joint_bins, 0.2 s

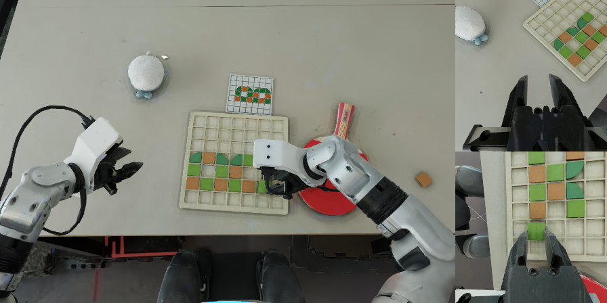R joints -52 -52 52 2 26 37 61, 275 -85 33, -3 55 -84, 99 -11 -11, 23. L joints -28 74 -24 -6 -54 39 -35, 318 180 86, 51 -54 -68, -72 -70 1, 33. Camera 89 3 678, 38 -1 -93, -2 -100 0

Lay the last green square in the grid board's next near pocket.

130 130 129 131 126 125 127 34 128 128 128 128 128 128 128 99
